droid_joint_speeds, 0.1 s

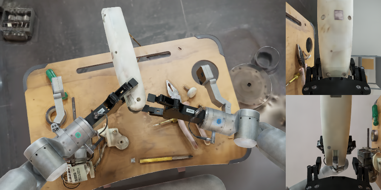R joints 12 24 -50 -53 96 35 58, 371 -16 146, 39 90 18, -2 21 -98, 68. L joints -22 42 70 -81 -122 9 -28, 414 27 156, 54 -84 -12, 1 -14 99, 61. Camera 145 47 991, 28 -6 -96, -19 -98 0

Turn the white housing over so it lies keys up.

[0.04, -0.08, 0.00, 0.02, 0.01, -0.01, -0.07, 0.06, 0.00, 0.00, 0.00, 0.00, 0.00, 0.00, 0.00, 0.71]
